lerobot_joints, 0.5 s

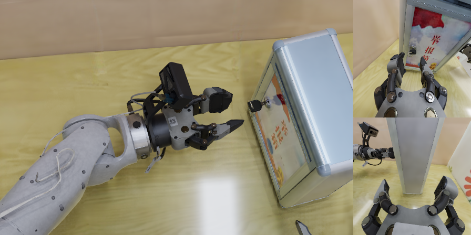R joints -128 -72 95 -113 -78 -9 -24, 326 -253 152, 97 24 0, 24 -97 0, 121. L joints 39 -81 -23 -43 50 -42 23, 492 -101 147, 25 -97 -4, -94 -26 21, 36. Camera 190 2 1023, 32 -1 -95, -3 -100 0
{"right_j1.pos": -128.2, "right_j2.pos": -72.0, "right_j3.pos": 94.6, "right_j4.pos": -112.9, "right_j5.pos": -78.2, "right_j6.pos": -9.5, "right_j7.pos": -24.2, "right_grip.pos": 100, "left_j1.pos": 38.8, "left_j2.pos": -81.0, "left_j3.pos": -23.2, "left_j4.pos": -43.3, "left_j5.pos": 50.4, "left_j6.pos": -41.9, "left_j7.pos": 23.3, "left_grip.pos": 30}

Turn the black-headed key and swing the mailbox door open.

{"right_j1.pos": -128.2, "right_j2.pos": -72.0, "right_j3.pos": 94.6, "right_j4.pos": -112.9, "right_j5.pos": -78.2, "right_j6.pos": -9.5, "right_j7.pos": -24.2, "right_grip.pos": 100, "left_j1.pos": 37.0, "left_j2.pos": -86.2, "left_j3.pos": -22.7, "left_j4.pos": -37.2, "left_j5.pos": 51.2, "left_j6.pos": -42.1, "left_j7.pos": 24.4, "left_grip.pos": 30}
